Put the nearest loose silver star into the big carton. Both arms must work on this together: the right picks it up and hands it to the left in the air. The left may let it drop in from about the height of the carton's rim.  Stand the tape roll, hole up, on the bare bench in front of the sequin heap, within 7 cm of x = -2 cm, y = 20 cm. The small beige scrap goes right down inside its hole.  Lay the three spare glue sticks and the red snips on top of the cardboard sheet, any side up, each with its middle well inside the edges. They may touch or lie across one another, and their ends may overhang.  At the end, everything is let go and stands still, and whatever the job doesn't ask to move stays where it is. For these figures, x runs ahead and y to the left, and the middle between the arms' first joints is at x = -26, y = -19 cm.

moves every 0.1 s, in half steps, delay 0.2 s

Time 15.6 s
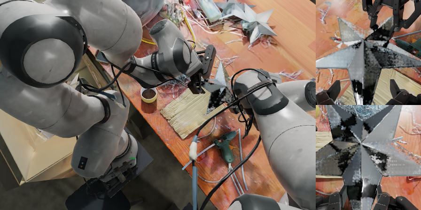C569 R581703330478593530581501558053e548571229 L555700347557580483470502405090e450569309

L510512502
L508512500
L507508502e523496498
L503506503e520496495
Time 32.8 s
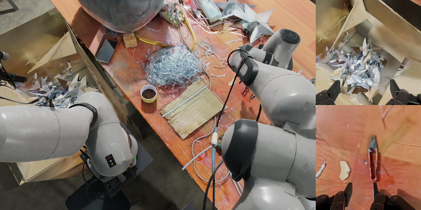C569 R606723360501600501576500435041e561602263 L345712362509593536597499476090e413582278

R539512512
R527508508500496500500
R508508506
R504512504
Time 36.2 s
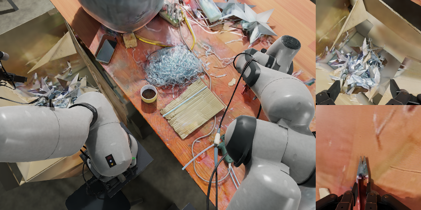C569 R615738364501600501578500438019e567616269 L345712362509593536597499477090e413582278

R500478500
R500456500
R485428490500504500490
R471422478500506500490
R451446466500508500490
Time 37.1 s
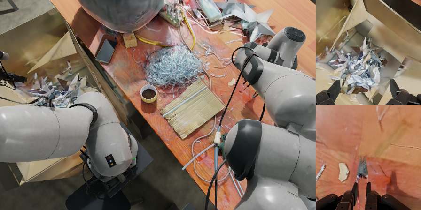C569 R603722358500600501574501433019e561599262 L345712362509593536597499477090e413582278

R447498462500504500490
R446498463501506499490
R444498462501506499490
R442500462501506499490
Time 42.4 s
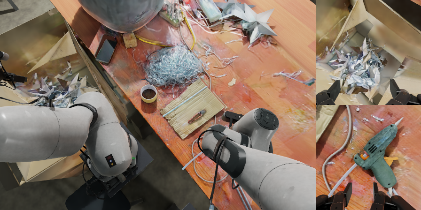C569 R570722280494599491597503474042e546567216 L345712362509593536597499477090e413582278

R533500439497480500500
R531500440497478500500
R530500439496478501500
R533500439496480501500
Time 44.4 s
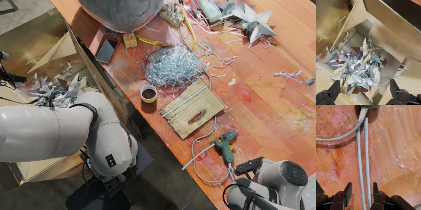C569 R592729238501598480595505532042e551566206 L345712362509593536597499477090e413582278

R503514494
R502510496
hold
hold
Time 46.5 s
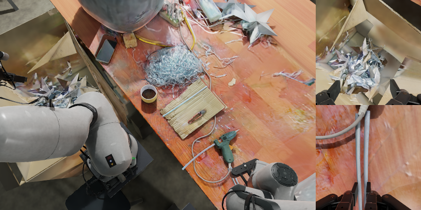C569 R592737237503598479593505535012e559569216 L345712362509593536597499477090e413582278

R500502500500500500488
R504502493501506501488
R507500485501512501490
R510500479500514500490
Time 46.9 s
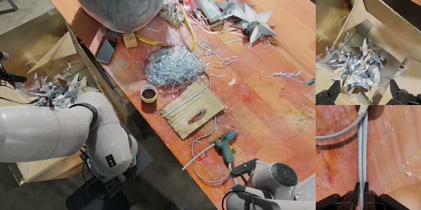C569 R592737237502598479594505534012e559569216 L345712362509593536597499477090e413582278

R508500479499514501490
R507490487499516501490
R510478490499518501490
R514446506500522500490
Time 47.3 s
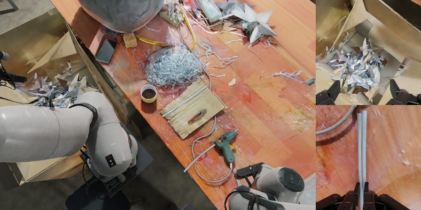C569 R594737233499598479597505523012e558568213 L345712362509593536597499477090e413582278

R511422517500526500490
R488428536501526501490
R466450549500524503490
R453480558499520501490
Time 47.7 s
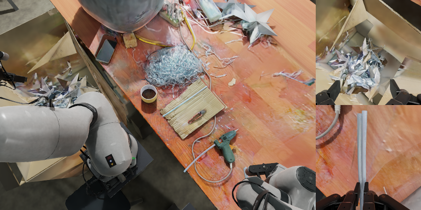C569 R597724236496598481600505504012e550566204 L345712362509593536597499477090e413582278

R460490560500518500490
R463496560500518500490
R464500561500516503490
R466500566499516501490
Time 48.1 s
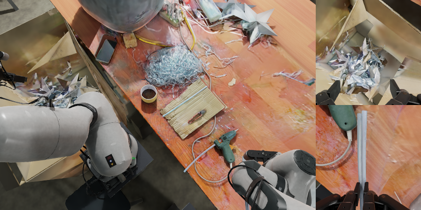C569 R588721248493598482599505490012e546565203 L345712362509593536597499477090e413582278

R466500563500516500490
R466500560500516500490
R466498560501516501490
R466498563501516501490
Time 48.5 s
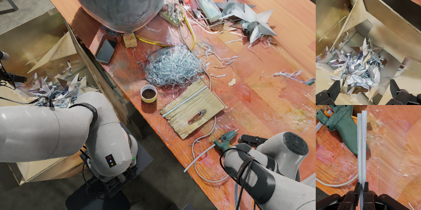C569 R582721261491598483597505478012e547566210 L345712362509593536597499477090e413582278

R463498563500516500490
R464500561499516501490
R464500561499516501490
R467500561500516500490
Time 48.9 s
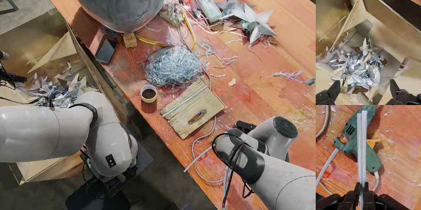C569 R575721274489598485594505466012e547567216 L345712362509593536597499477090e413582278

R464498561500514500490
R464498561501514501490
R466498563500516503490
R464500561499516501490
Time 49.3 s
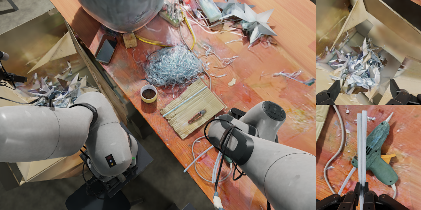C569 R568721287488598487590505456012e547569223 L345712362509593536597499477090e413582278

R464500561500516500490
R464498561500516500490
R466498560500516500490
R464498561500516500490
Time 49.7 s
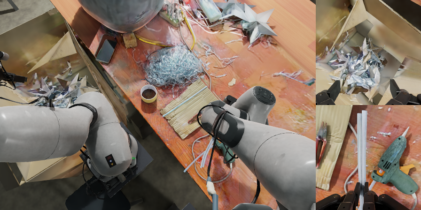C569 R562722300486598489583505445012e547571230 L345712362509593536597499477090e413582278

R463500563500516500490
R464498561499516501490
R466498560499516501490
R464498561501516501490
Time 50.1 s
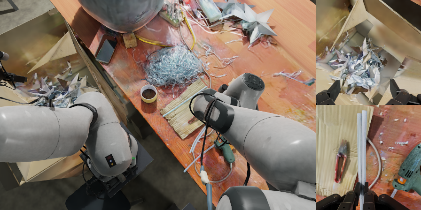C569 R555722313486599491576505435012e547574236 L345712362509593536597499477090e413582278

R463500560501516501490
R464504561500518500490
R469508560500518500490
R478504535500510500490
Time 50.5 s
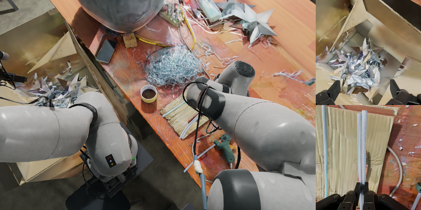C569 R548722326484599493567506426012e546578242 L345712362509593536597499477090e413582278

R484512524500510500490
R485520522500512500490
R481526529500510500490
R485518519500506500490
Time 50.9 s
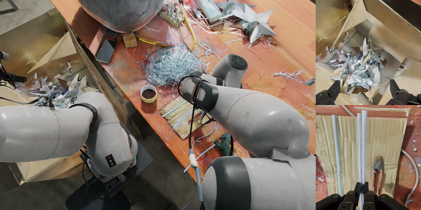C569 R545725333484599495560505420012e546581248 L345712362509593536597499477090e413582278

R494510508
R499512501499502501490
R496516501
R497514503501502501490
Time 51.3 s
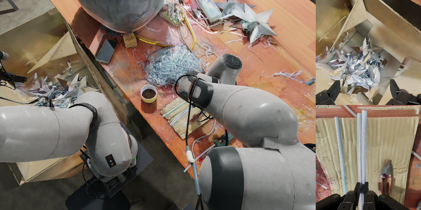C569 R544729335484599495558505418012e545584251 L345712362509593536597499477090e413582278

R497510503
R496510498
R496506501
R494502503
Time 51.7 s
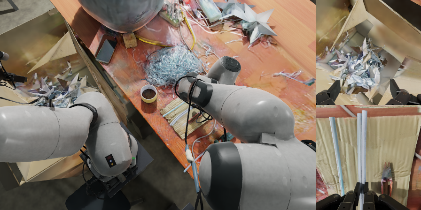C569 R544733335484599495557505418012e546586253 L345712362509593536597499477090e413582278

R493502501
R494502500499502501514
R496500501500502500514
R496498501500500500514
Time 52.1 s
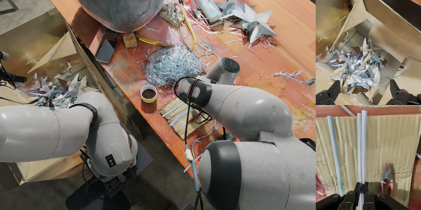C569 R544734335484599495556505418012e546586254 L345712362509593536597499477090e413582278

R494498500500500500506
R496498498
hold
hold
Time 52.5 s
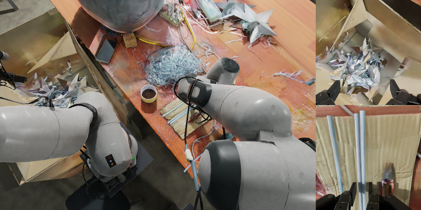C569 R543733336484599496556505417026e546586254 L345712362509593536597499477090e413582278

hold
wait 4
R501478501
R501456501500498500500
R524444513500494497500
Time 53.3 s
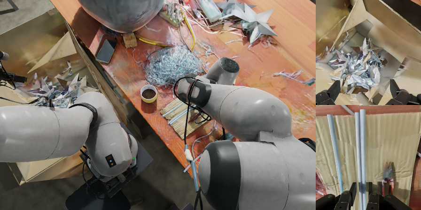C569 R543732336484599496556505417026e546585253 L345712362509593536597499477090e413582278

R545450524500492494500
R558476536500492494507
R557490537502492496507
R557502537502494496505
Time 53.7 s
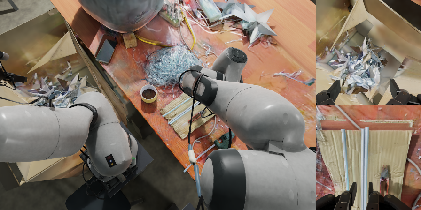C569 R550722340487599496560505420028e546584250 L345712362509593536597499477090e413582278

R557502537502496496500
R558500538500494494500
R558502538500494494500
R557506537502494496500
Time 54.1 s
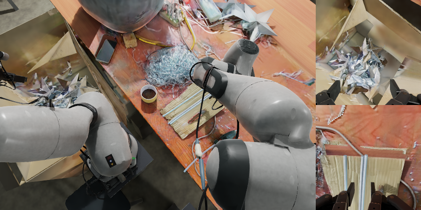C569 R562721348490600497563504422033e550587254 L345712362509593536597499477090e413582278

R557504537500494497500
R557504537500494497500
R557502540502494496500
R558504538502494496500
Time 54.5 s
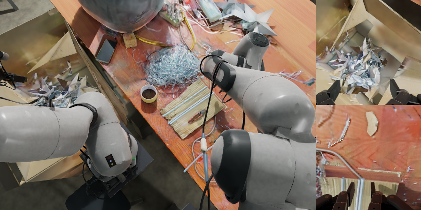C569 R574722355493600498566503425033e553593259 L345712362509593536597499477090e413582278

R557504537502494496500
R558508538502494496500
R556512535502494496500
R535510522
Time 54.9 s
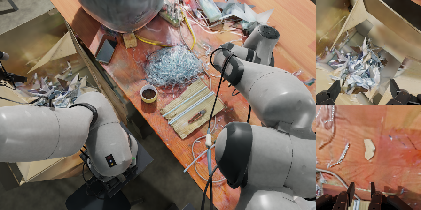C569 R586723363496600500569502428033e557599263 L345712362509593536597499477090e413582278

R526512519500496497500
R525516518
R532522519500496497500
R524516513
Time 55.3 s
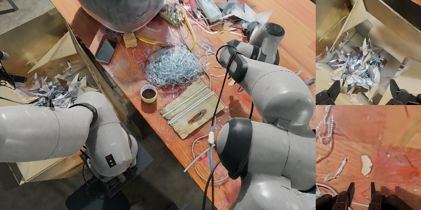C569 R592725367498600500571501429033e559605266 L345712362509593536597499477090e413582278

R513512507
R504516504500498497500
R506522503
R507520504
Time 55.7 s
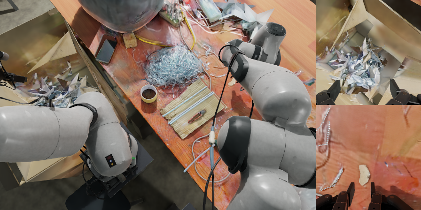C569 R595728369499600500572501431033e561609268 L345712362509593536597499477090e413582278

R508514503
R508514503
R506516503501498499500
R504512504
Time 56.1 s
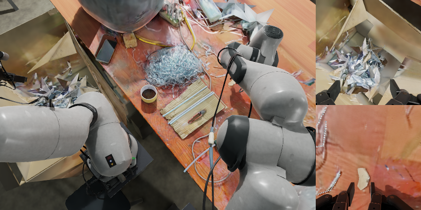C569 R596732369500600500572500431033e561611269 L345712362509593536597499477090e413582278

R504506502
R503502500
hold
hold
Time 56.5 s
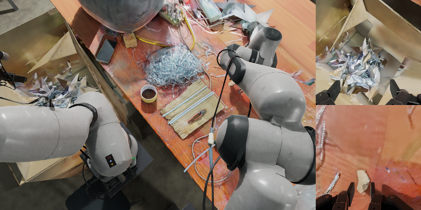C569 R596733369500600501573500431033e561612269 L345712362509593536597499477090e413582278

hold
R503510503500502500513
R503516503500504500513
R501518504500506500510
R500514503
R499510501
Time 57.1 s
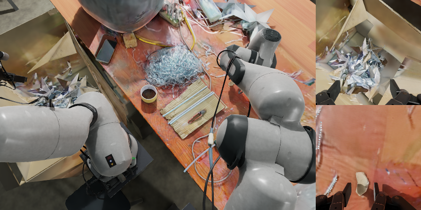C569 R597736370500600501571500430046e561613270 L345712362509593536597499477090e413582278

R499514501
R499512501
R499508501
R499502501500500500460
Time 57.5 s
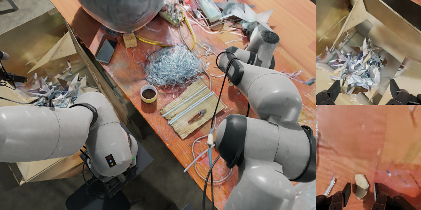C569 R597738370500600501571500429046e562615270 L345712362509593536597499477090e413582278

R499500501500500500460
R500502500500500500460
R500502500500500500467
R500502500500500500474
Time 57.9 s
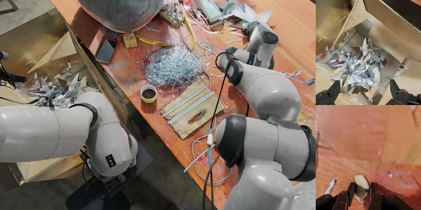C569 R597738370500600501571500429026e562615270 L345712362509593536597499477090e413582278

R500502500500500500474
R500478500500500500474
R500454500
R485420495
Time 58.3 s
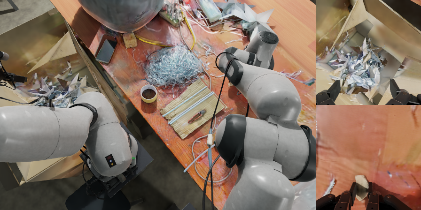C569 R597738370501600501571500429026e561613270 L345712362509593536597499477090e413582278

R471408486
R450432482
R440462477
R459492483
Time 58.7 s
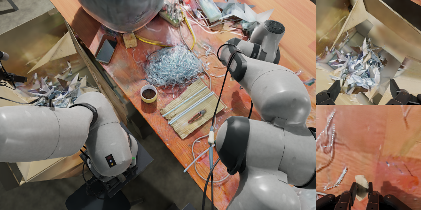C569 R591721369500600501571501430026e558605266 L345712362509593536597499477090e413582278

R459496486
R451494483
R428494480
R430494478
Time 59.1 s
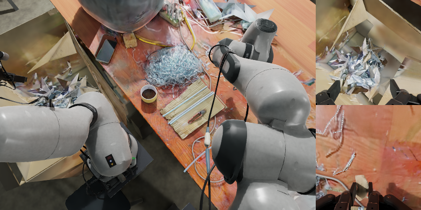C569 R581720366500600501571500429026e554599263 L345712362509593536597499477090e413582278

R438498479
R438498479
R434496480
R434496480
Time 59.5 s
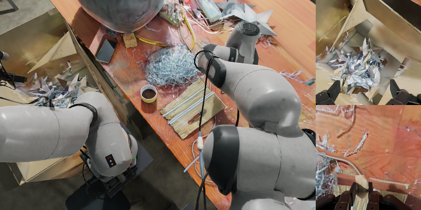C569 R567720362500600501571500430026e549594260 L345712362509593536597499477090e413582278

R437496480
R435496478
R435496478
R434496480
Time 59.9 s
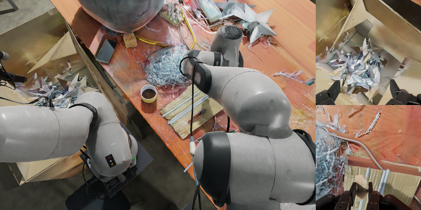C569 R553719359500600501571500429026e544590258 L345712362509593536597499477090e413582278

R434496480
R435496478
R437496480
R437498480
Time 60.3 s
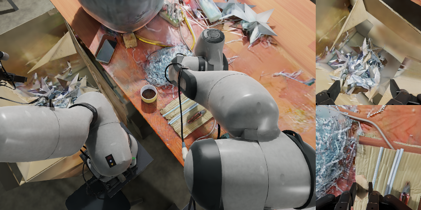C569 R539719355500600501571500429026e539588255 L345712362509593536597499477090e413582278

R434498483
R434496483
R434496486
R435498487
